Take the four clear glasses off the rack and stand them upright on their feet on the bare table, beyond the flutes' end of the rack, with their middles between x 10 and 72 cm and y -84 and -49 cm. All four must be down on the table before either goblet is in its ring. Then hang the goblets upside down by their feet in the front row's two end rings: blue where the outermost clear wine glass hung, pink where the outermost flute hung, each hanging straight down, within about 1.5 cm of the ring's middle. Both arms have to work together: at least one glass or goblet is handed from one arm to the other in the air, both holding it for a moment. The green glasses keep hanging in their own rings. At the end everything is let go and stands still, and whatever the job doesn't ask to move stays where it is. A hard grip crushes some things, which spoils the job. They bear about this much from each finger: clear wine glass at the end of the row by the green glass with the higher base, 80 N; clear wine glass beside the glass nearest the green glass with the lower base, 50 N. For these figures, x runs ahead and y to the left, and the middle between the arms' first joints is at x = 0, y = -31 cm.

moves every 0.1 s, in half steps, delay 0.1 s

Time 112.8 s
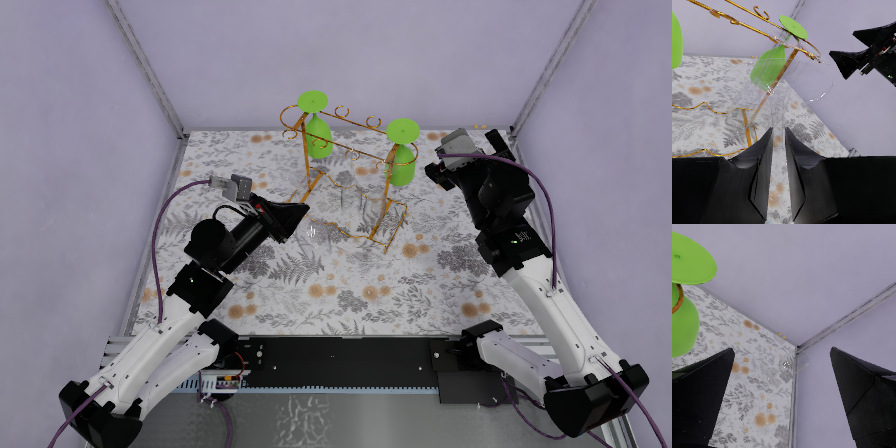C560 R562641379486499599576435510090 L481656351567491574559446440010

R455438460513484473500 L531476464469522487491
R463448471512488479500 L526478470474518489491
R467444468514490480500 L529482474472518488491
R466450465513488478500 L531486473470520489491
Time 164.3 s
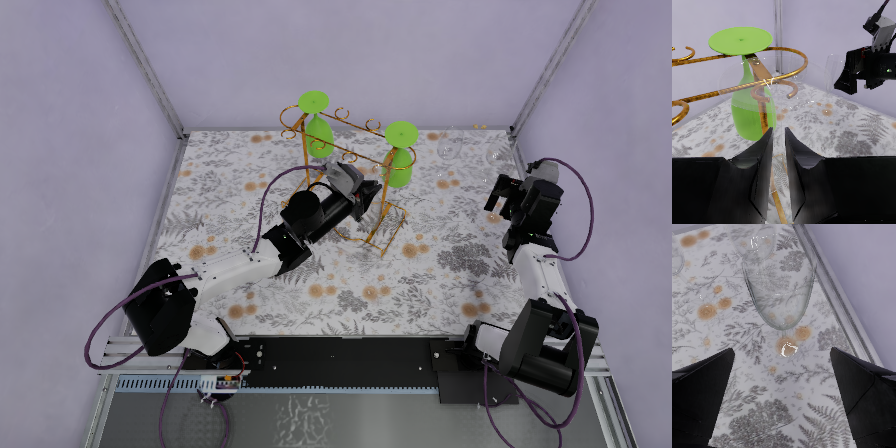C560 R610695383530538588595501468090 L520660369576485564564500423010

L496472496506500492491
L501484498503502495491
L503492499
L503494499
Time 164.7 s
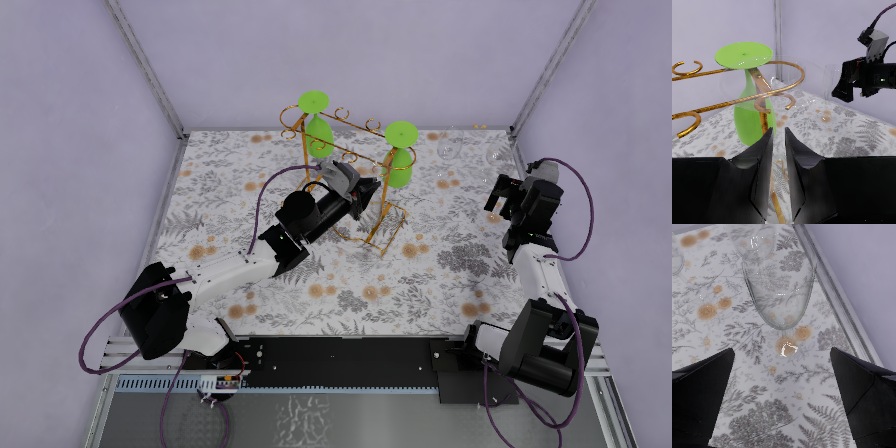C560 R610695383530538588595501468090 L519657368575482563564501423010

L504494497
L504494497
L503494499
L503494499
L503494499
L504494497
L504494497
L504494497
L503494499
L504494497
L504494497
L504494497
L503494499
R487490498500496496500 L497494492
R476480495502492492500 L493494483
R453464488505486485500 L486494475502502496491
R436454481507482477500 L479496470502502496491
R445464481504484478500 L484500474
R451466478504486475500 L480506468501504498491
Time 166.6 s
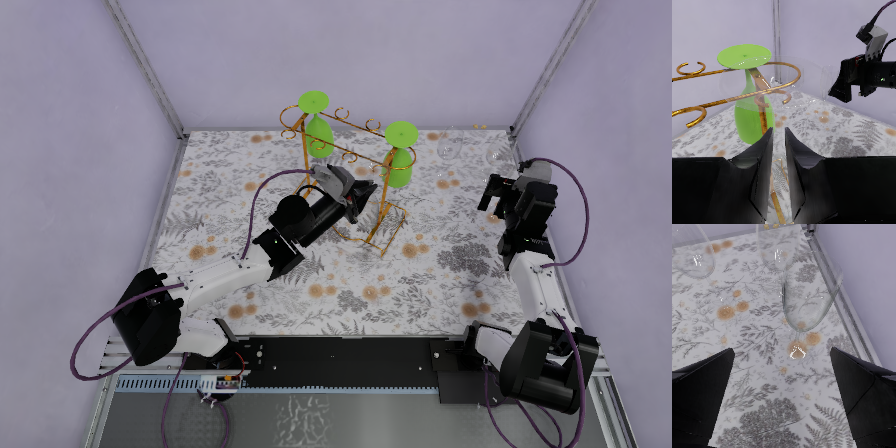C560 R600687381522529593598496478090 L516656364576480562564501423010

R454470475502488474500 L474514462
R447468471504486470500 L467522454498504499491
R440458468506482470500 L466516447492508494491
R445454466509484469500 L469516446482510491491
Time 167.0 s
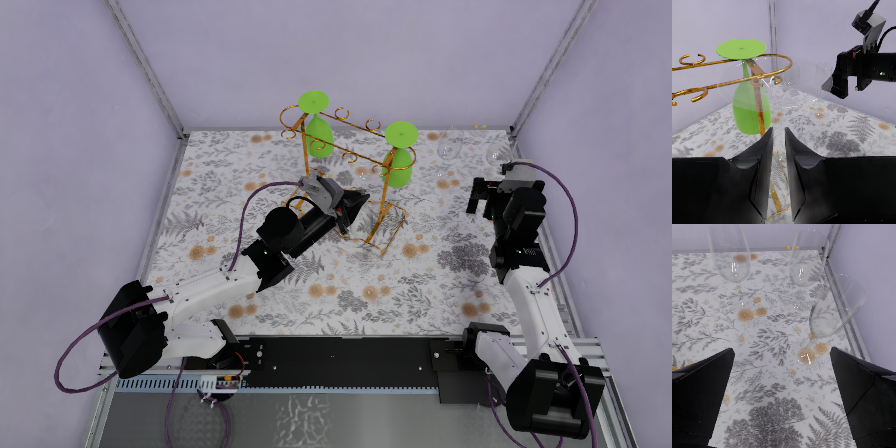C560 R590679378514521597598487488090 L511657358577479561562500422010

R450458466506486470500 L473518446474512489491
R450460466506486470500 L481526453467514490491
R453460465506486470500 L489536459463514493491
R456452467508486470500 L495544466460514496491
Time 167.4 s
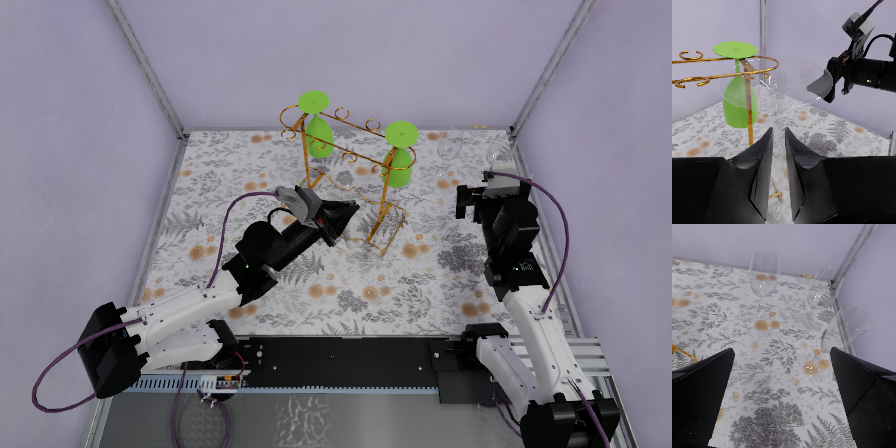C560 R579671372504512599597476499090 L505654350577475558557488419010

R476464477505492476500 L501546476464510500491
R476454477507492477500 L502544479464510500491
R473438473511492479500 L500540478464510500491
R462424468514488476500 L499538475461512498491
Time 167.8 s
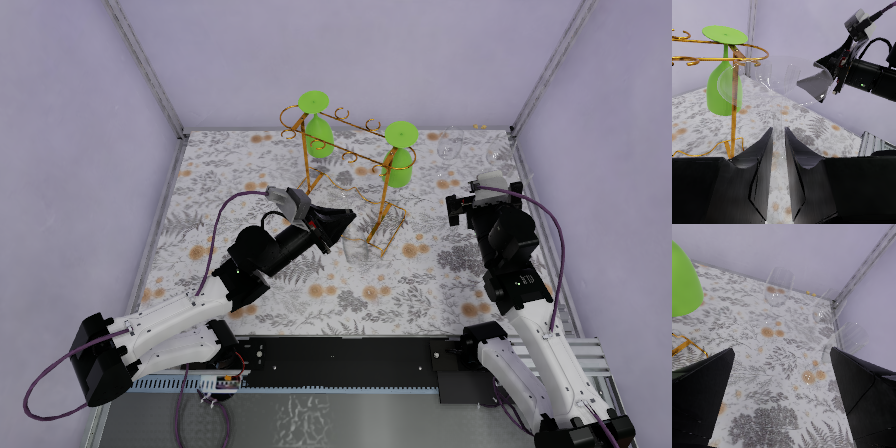C560 R573665367496507600594466506090 L504655346579479558553474419010

R470430474514490480500 L499534479467510499491
R474432471514490480500 L500528478465510498491
R471436468512488477500 L500524478463512497491
R463432462512486475500 L501518476462512496491
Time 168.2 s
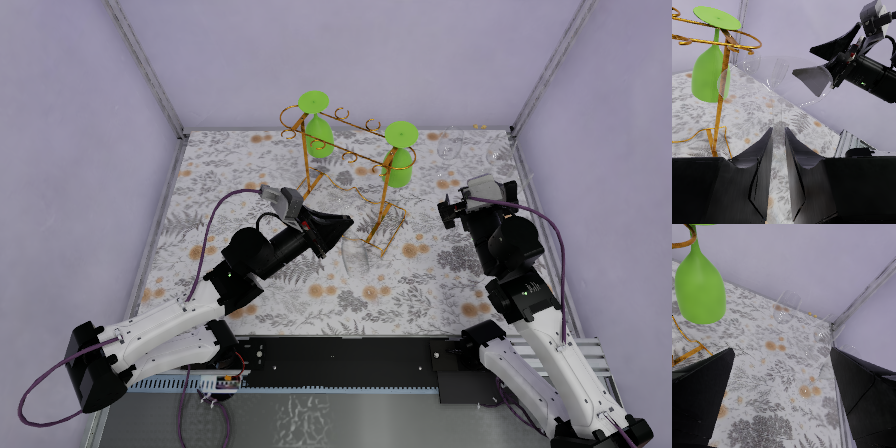C560 R565657363486500599590459513090 L503656342581483557548462421010

R457420456517482475500 L500498473462514492491
R462422459518482473500 L503480472461516489491
R470428462518486473500 L502466474463516488491
R469426464520486474500 L504464475462516488491
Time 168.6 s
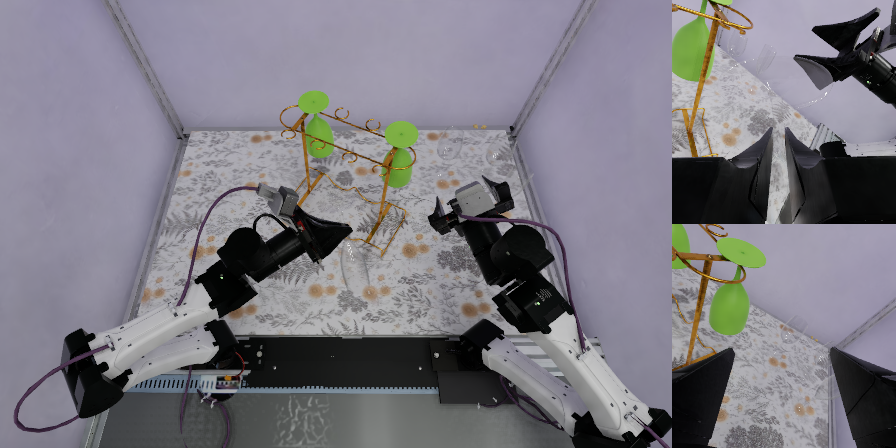C560 R556646356471493595583449522090 L503654338584487553539447425010

R466424465521484475500 L504472479461514489491
R467422468521486477500 L504482484459512493491
R464420469522486478500 L504484487458512495491
R459422471523486476500 L506480487459514493491
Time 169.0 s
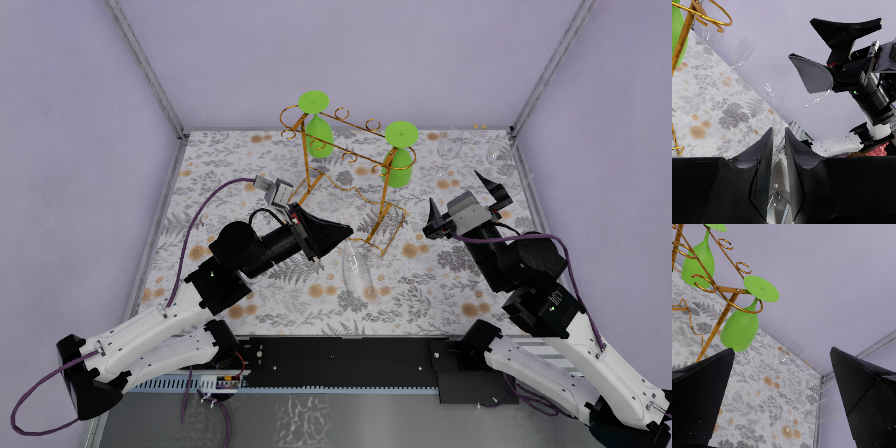C560 R549635349457485589575439526090 L503649334587489549530433432010

R457430474521486475500 L507480490461512494491
R452434471522484473500 L510480489459514493491
R450434466524482474500 L513480488456514494491
R456442467522484478500 L513486493458512495491
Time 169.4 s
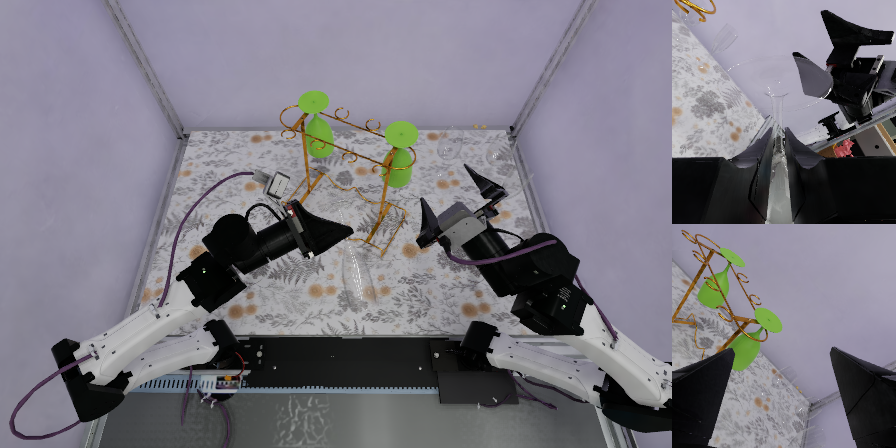C560 R540626343444481581564429529090 L503643331589491545522422442010

R455452460524482474500 L514480494453514495491
R454460453523482471500 L515476492452516494491
R465468462519486476500 L513482496459512497491
R468478457521484472500 L514478494456514494491
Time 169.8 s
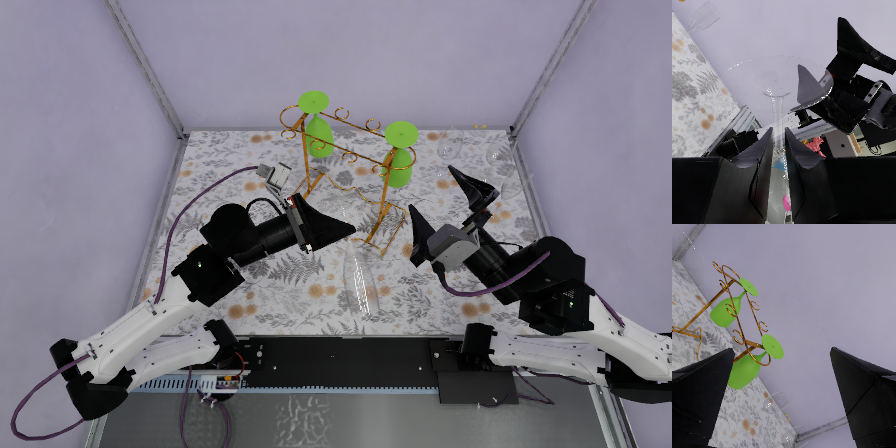C560 R532621334430480568552420530090 L504638329591494540513411456010

R472490453523484467500 L515476492452514494491
R470500438526478462500 L517466493446516491491
R471502428529474461500 L518460491444518492491
R487506436530478462500 L515462492446518491491
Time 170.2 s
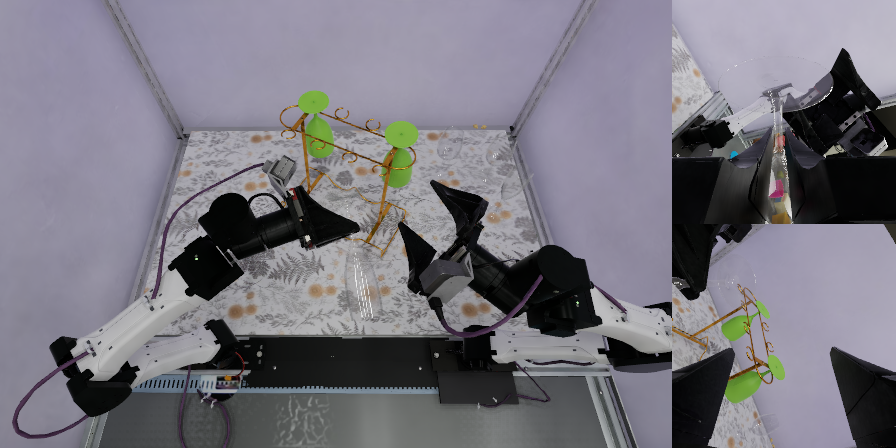C560 R525621324418484554535411528090 L505632327594495534505404473010

R496506440532478462500 L514468494447516494491
R501510445534480463500 L514488498454514497491
R502510452535480466500 L513502504461510503491
R503508468529488474500 L512512508470506505491
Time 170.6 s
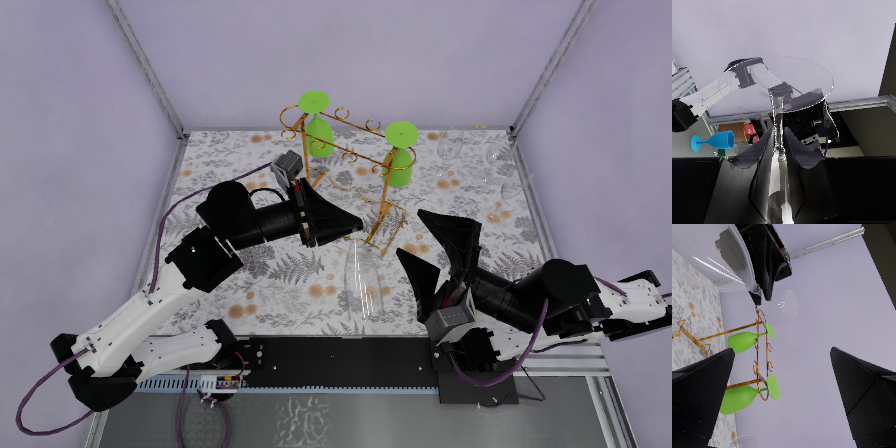C560 R523624312408491537517403518090 L506627325596496527499400492010

R503508477527492478500 L510512512479502505491
R503504481522494482500 L508508511487502504491
R499504479521492484500 L507506513491500504491
R500502487518494487500 L507506513492500503491
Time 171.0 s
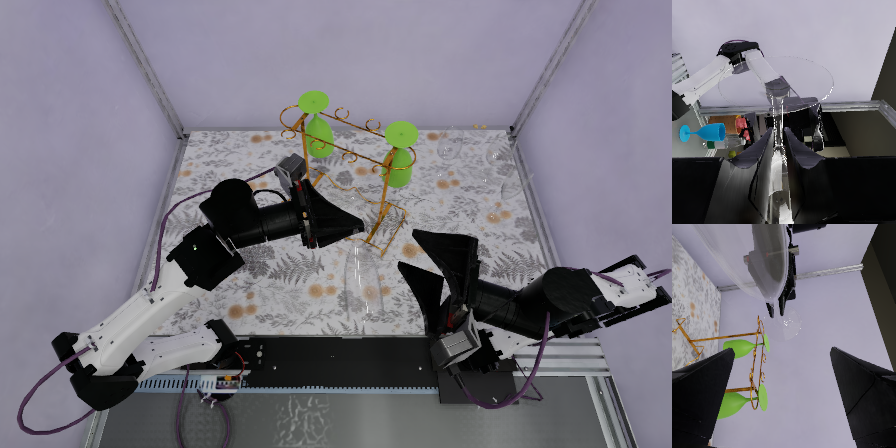C560 R523626307404496529507401509090 L507627324597499526499400498010

R499502493514498489500 L508506515494498504491
R496502496511500492500 L508506515494498504491
R490504493509498491500 L508506515494498504491
R487506494509500491500 L508506515494498504491
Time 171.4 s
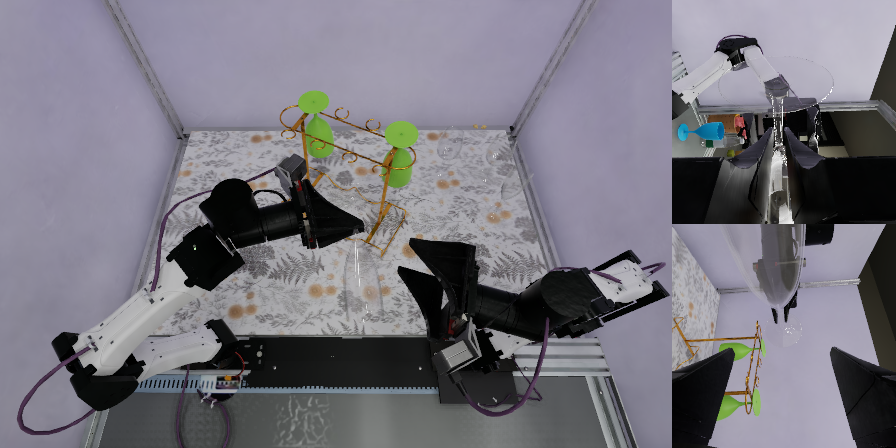C560 R522627306404498527503400504090 L507627324597499526499400498010

R485508490509498491500 L508506515496498504491
R485508490509498491500 L508506515496498504491
R484508492506498492500 L508506515496498504491
R486508493506500492500 L508506515496498504491
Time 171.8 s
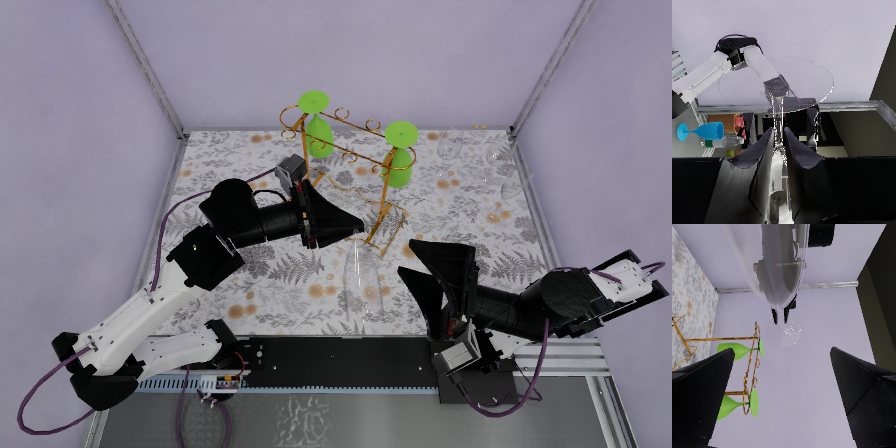C560 R522627306404498527503400503090 L507627324597499526499400499010

R486508493506500492500 L508506515496498504491
R486508493506500492500 L508506515496498504491
R487508496506500492500 L507506513496498504491
R487508496505500494500 L503504508
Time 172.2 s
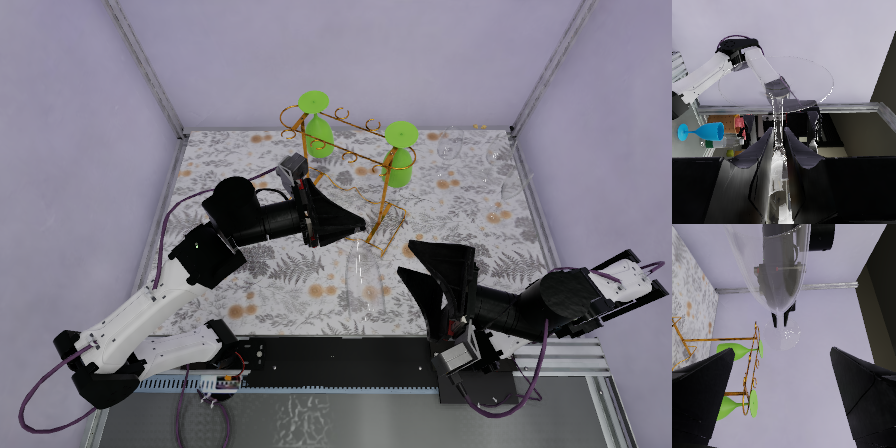C560 R522627306404498526502400502090 L508628326596500526500400500010

R487508496505500494500
R487508494505500494500
R487508494504500493500
R487508494504500493500
